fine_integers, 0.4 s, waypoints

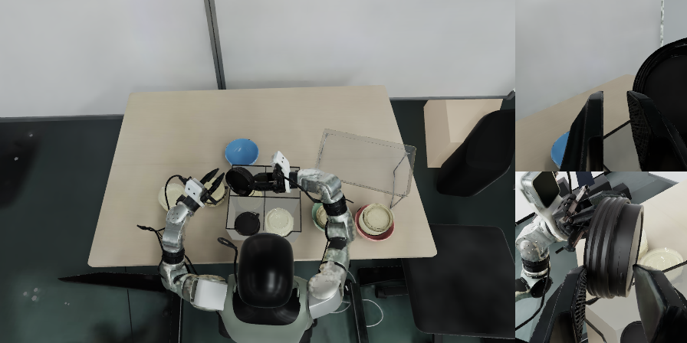R 306 49 274, 4 97 -23, 90 -13 -42, 34. L 332 151 276, 78 -61 17, -60 -80 -11, 18. Camera -122 11 1078, 50 3 -86, 5 -100 -1
30557,4859,27396,-16086,-9725,-8166,3393,33221,15086,27586,16582,-6792,20516,1775

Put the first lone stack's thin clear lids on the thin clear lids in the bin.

28738,3394,26104,-17877,-14795,-8065,0,35924,18650,21670,20642,-7233,17318,1828
